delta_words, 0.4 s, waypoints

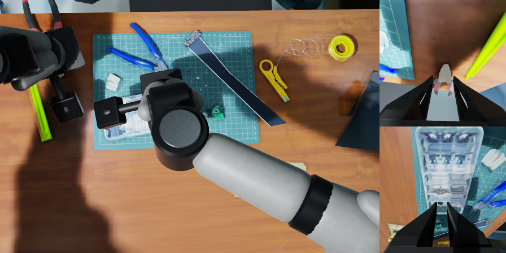R 7 666 132, 0 100 0, -21 0 98, 20. L -191 671 235, -11 95 30, -94 0 -34, 42. Camera 691, 7 98 16, 100 -8 0

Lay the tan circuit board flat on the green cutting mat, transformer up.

R right 13 up 48 near 14 cw 1 open 7 L right 2 up 41 near 17 tipaway 0 open 1
